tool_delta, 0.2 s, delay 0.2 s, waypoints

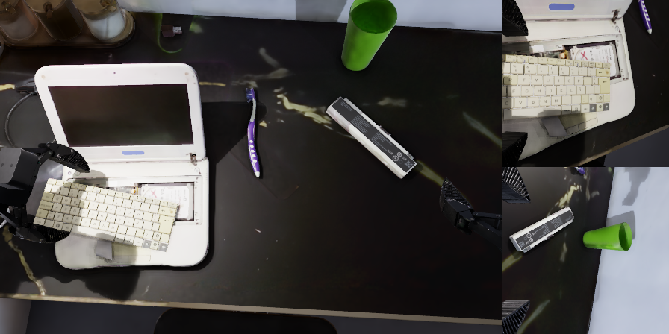R 339 626 204, -17 59 79, 98 0 20, 105. L -297 747 188, 54 84 -8, -19 3 -98, 105. Camera 814, 0 95 32, 100 0 0

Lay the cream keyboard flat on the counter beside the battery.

L490504511501500499500
